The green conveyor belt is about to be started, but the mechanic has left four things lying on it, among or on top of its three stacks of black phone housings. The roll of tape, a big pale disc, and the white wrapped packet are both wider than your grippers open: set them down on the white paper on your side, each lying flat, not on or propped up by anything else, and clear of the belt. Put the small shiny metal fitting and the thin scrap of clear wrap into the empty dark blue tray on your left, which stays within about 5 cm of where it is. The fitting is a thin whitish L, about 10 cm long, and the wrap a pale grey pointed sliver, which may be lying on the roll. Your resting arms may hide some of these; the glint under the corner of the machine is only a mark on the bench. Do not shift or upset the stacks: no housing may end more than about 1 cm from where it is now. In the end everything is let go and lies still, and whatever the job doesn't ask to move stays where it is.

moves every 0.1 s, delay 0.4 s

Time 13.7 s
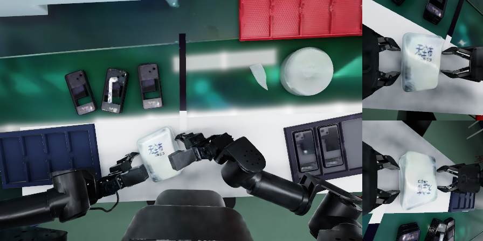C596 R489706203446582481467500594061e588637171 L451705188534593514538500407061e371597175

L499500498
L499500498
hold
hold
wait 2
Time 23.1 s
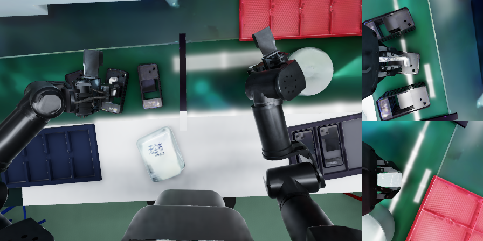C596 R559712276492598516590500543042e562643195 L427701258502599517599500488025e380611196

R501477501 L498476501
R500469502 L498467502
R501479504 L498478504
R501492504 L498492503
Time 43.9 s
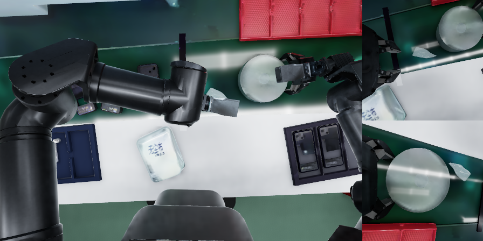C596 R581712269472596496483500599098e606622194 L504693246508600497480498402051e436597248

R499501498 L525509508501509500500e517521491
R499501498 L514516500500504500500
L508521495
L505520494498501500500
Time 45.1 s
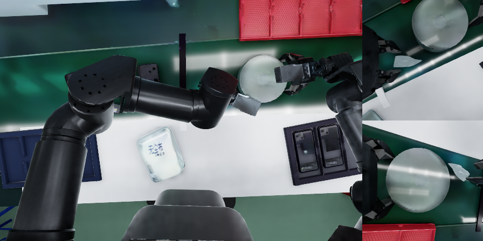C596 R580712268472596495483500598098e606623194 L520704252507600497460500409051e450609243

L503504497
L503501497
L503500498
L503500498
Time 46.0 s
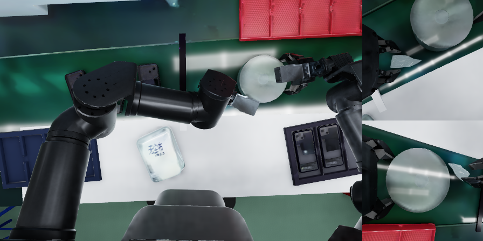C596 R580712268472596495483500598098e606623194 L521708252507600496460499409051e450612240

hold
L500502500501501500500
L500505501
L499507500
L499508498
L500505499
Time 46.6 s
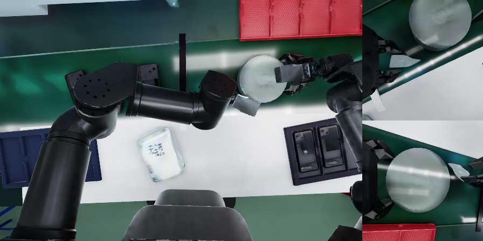C596 R580712268472596495483500598098e606623194 L521708251507600496459500409051e451613240

L500505499
L501506500
L500505499
L500504497
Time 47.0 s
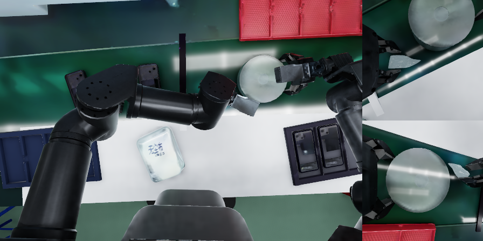C596 R580712268472596495483500598098e606623194 L521710252507600497459501409051e451614239

L500503499
L500503500
L500502500
L500502500
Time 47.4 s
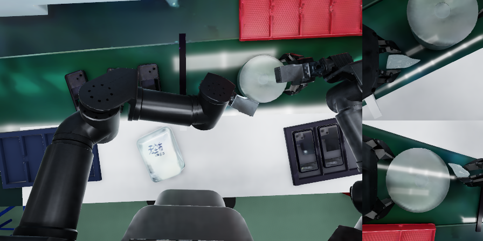C596 R580712268472596495483500598098e606623194 L521712251507600497459500409051e451616237

L500503500
L500503499e497507495
L501503499
L499504498
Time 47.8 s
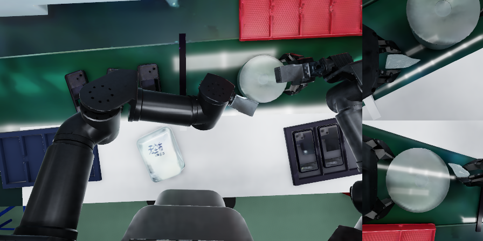C596 R580712268472596495483500598098e606623194 L521713252507600497459500409051e451617236

L500500500
hold
hold
hold
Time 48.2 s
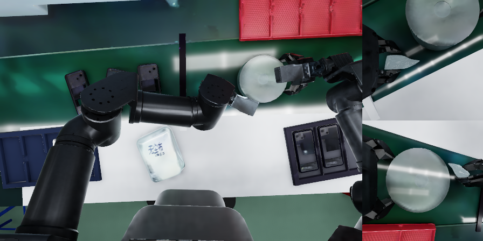C596 R580712268472596495483500598098e606623194 L522713252508600497459501409052e451619235

hold
hold
L500500500500500500480
L500500500500500500480
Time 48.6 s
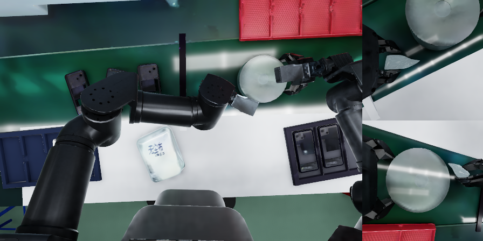C596 R580712268472596495483500598098e606623194 L522713252507600497459500409052e451619235

L499499501501500500486
L498499501501500500492
L498500501500500500492
L498500501500500500493
L498494501
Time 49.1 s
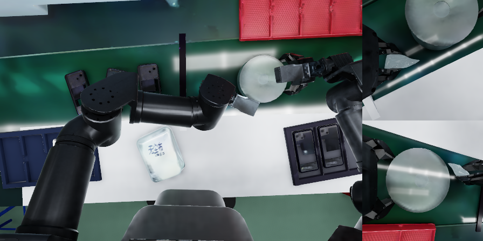C596 R580712268472596495483500598098e606623194 L522712252508600497459500409041e451619235

L499487501
L500476503
L499469503
L500479503e493496504
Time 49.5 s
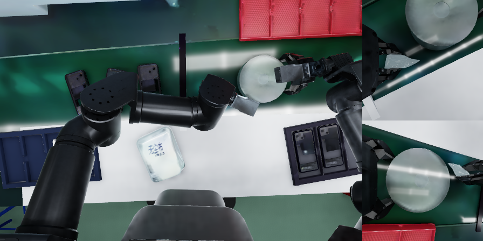C596 R580712268472596495483500598098e606623194 L522712251508600497459500409041e451618235

L500493503e496501500
L498501499
L498501500
hold
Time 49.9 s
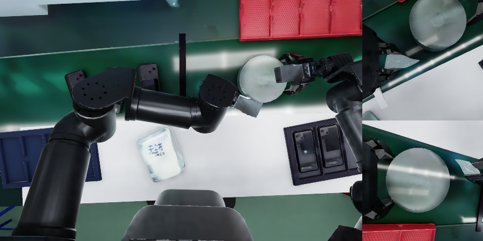C596 R580712268472596495483500598098e606623194 L522703252507600497459500409041e449616238

hold
hold
hold
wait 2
L492495497
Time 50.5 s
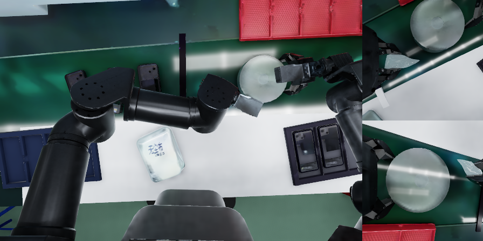C596 R580712268472596495483500598098e606623194 L521703252507600497459500409041e447616238

L484491495
L475486494
L471483493
L469482492
L480488496
L479492494500502500490
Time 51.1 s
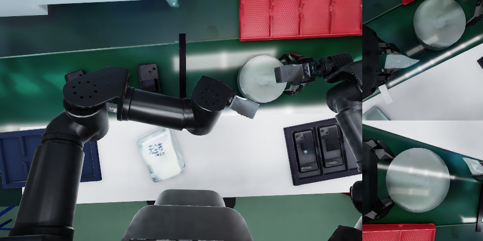C596 R580712268472596495483500598098e606623194 L517700250508600497459500409041e443615239

L472492490500503500490
L465492489500504501490
L478494493
L478497492501504500490e477495495
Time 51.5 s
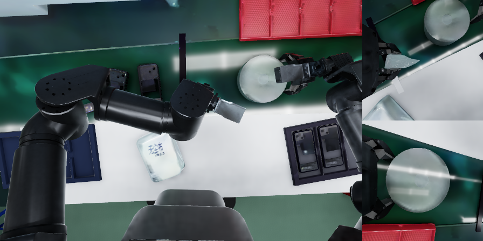C596 R580712268472596495483500598098e606623194 L507695248508600497458500409040e432613240

L471499489501506500490
L463502485499507501504
L476500491500505500500
L475500491500504500490
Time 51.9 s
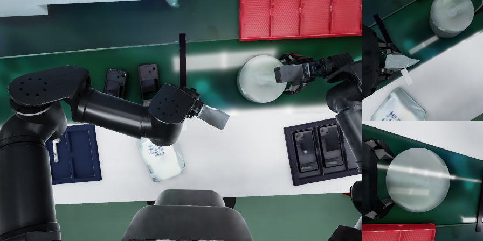C596 R580712268472596495483500598098e606623194 L497692244508600497454501411040e421609239

L471500488500506500490
L464501486500507501490
L476500491500505501504
L475500491500504501500
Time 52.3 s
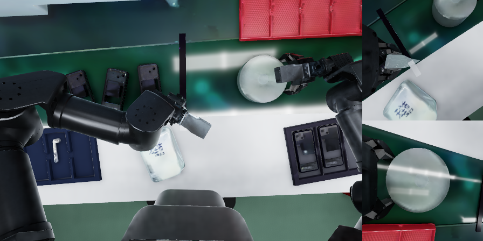C596 R580712268472596495483500598098e606623194 L485692240508600496447501415040e410606237

L470500489501506500490
L463501486500507501490
L475500491500505501504
L475500492500504501500
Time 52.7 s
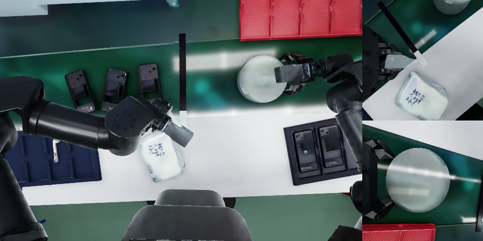C596 R580712268472596495483500598098e606623194 L474693235507600495440500420040e400600233

L470500489500506500490
L463501486500506500490
L475500491500504501504
L475500490500504501500
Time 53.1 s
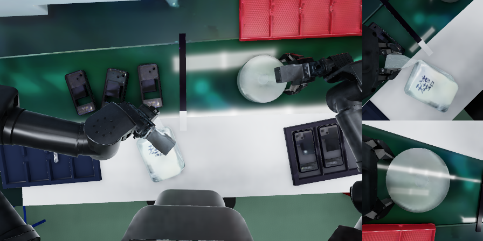C596 R580712268472596495483500598098e606623194 L463693231507600495434500425040e391594229

L471500488500507500490
L463501485499506501490
L473501492500503501490e484491474
L473501492500503501490e485493470
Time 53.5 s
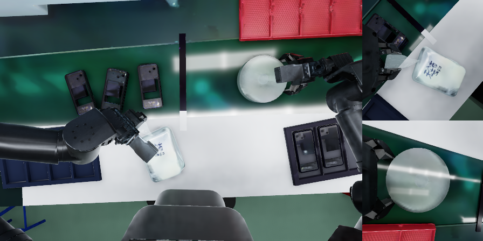C596 R580712268472596495483500598098e606623194 L452693227506600494428501431040e382588221

L469501489500506501490
L463501487500506501490
L474501492500503501490
L473501492500503501490
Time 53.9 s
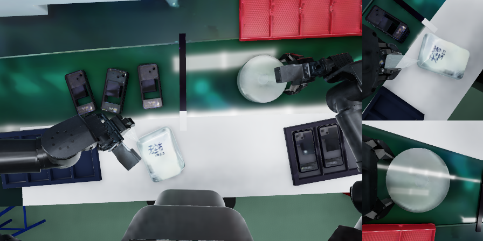C596 R580712268472596495483500598098e606623194 L441693223506600493422501437040e375583211

L469500490501506501490
L462501487500505501490
L475501493500503501504
L474501494501503501500
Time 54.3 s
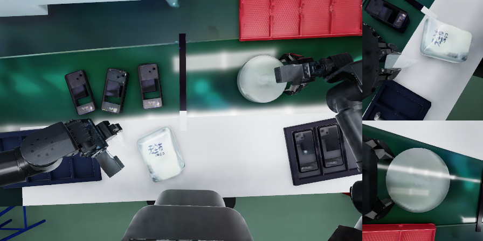C596 R580712268472596495483500598098e606623194 L430693218506600493417501444040e369580197

L470500490500506500490
L463501488500505501490
L474500496501503501490
L474501493501503501490e502494485
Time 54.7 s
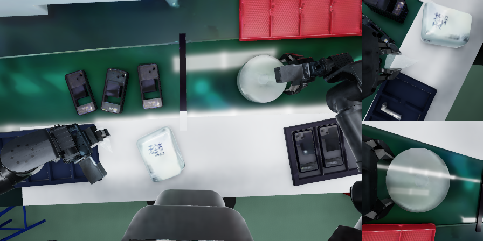C596 R580712268472596495483500598098e606623194 L418693214505600492413500451040e367579181

L469501489501506501504e502492485
L462501483499506501500
L474501490499504501490
L478510493500503501490
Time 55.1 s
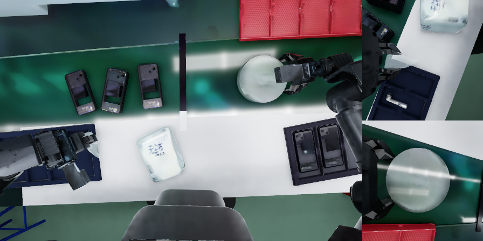C596 R580712268472596495483500598098e606623194 L407693210504600492409501458040e367579169

L479518492500504500490
L480518490499503501504
L489517494
L496517497499501501490
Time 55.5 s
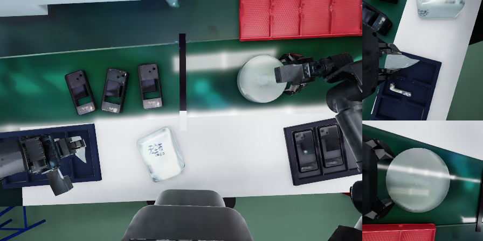C596 R580712268472596495483500598098e606623194 L396694206504600492406501465040e367577164

L499516498
L499513498
L499510498500500500504
L499509498
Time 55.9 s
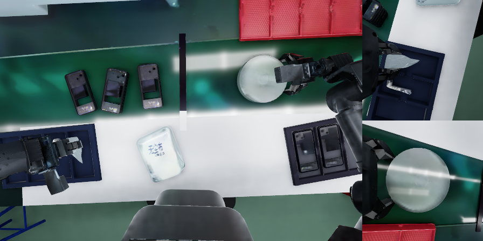C596 R580712268472596495483500598098e606623194 L390701204503600492405501468040e367577168

L498509498499500500490
L498506499
L498505500
L499507499
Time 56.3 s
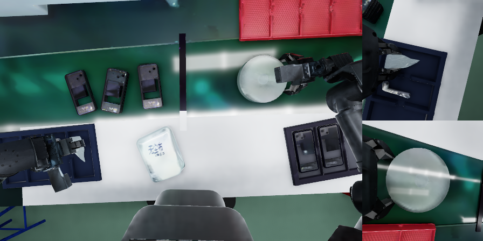C596 R580712268472596495483500598098e606623194 L390706204503600492405501469040e366578173

L499506499
L499503498500501501514
L499501500500501501514
L500500499500500500511
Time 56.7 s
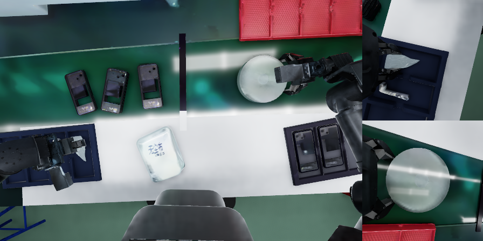C596 R580712268472596495483500598098e606623194 L390708204503600492405501468040e366579177

hold
hold
hold
hold
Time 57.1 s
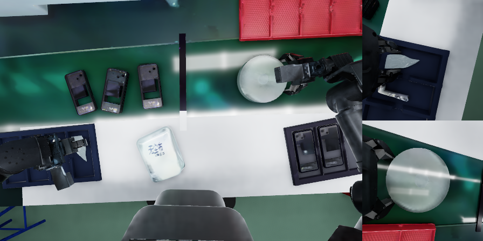C596 R580712268472596495483500598098e606623194 L390709204503600492405500469051e366579178

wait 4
L500492500
L500484501
L507470508
L515460513
L524467517502499499505
L528477519502498499505
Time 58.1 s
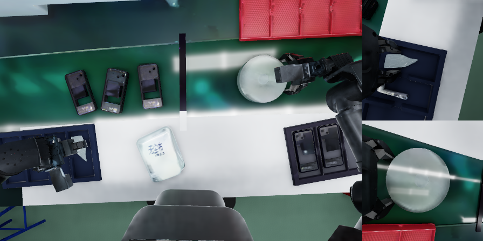C596 R580712268472596495483500598098e606623194 L390707202503600491405500469053e366578175

L530481518
L518489513e498497509
L520495513500497498500e497498518
L528498512498493498500
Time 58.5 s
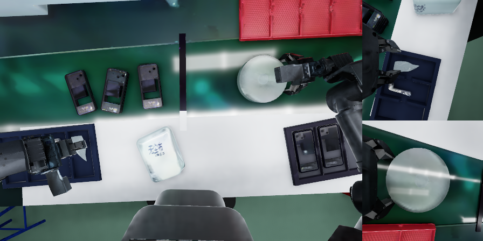C596 R580712268472596495483500598098e606623194 L397695205503599490405500468055e367577166

L535498515498493497500
L524499508499496498500
L523500510499495498507
L529501512498492497507
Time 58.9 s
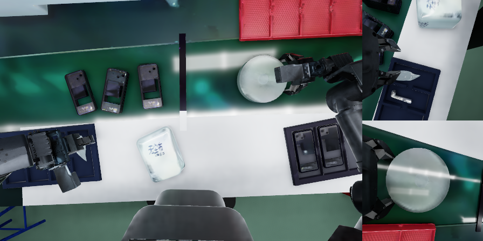C596 R580712268472596495483500598098e606623194 L406691210505599491407502463057e367577170

L534501515499492496505
L524501510499495498500
L525501508498495498505
L530502511498492497505
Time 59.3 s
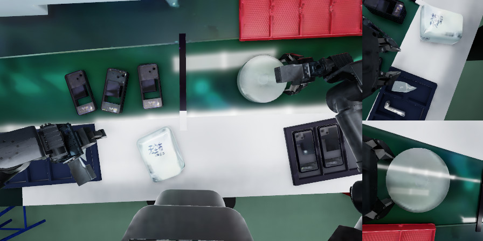C596 R580712268472596495483500598098e606623194 L418691214510599489412504453061e366578179

L535502513498492496500
L525501509498495497500
L525501510499495497500
L530501513499492497500e508512523
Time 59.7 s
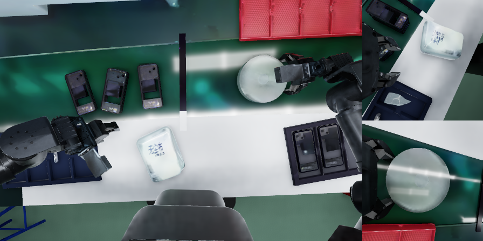C596 R580712268472596495483500598098e606623194 L429691219515598488418506444066e367579190

L536501514498492497500e511515526
L526501508498494497500
L526501509499494497507
L530502512498492497507
